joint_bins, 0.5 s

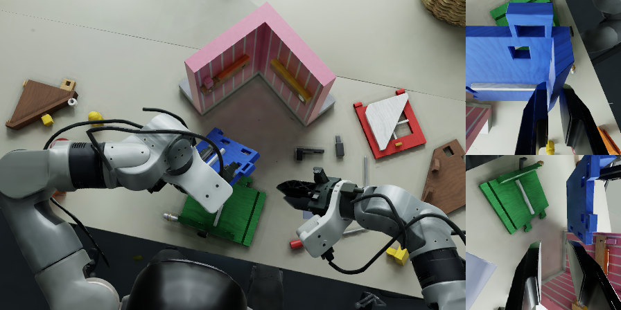R joints -56 -86 59 -6 12 -49 41, 234 -88 150, 8 77 -63, 43 54 72, 23. L joints -100 60 -77 -27 -29 44 -80, 213 66 141, -14 -15 -98, -86 51 5, 10. Camera 77 -32 936, 25 5 -97, 20 -98 0

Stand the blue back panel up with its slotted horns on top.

128 128 128 128 128 128 128 74 125 95 124 139 118 147 141 0
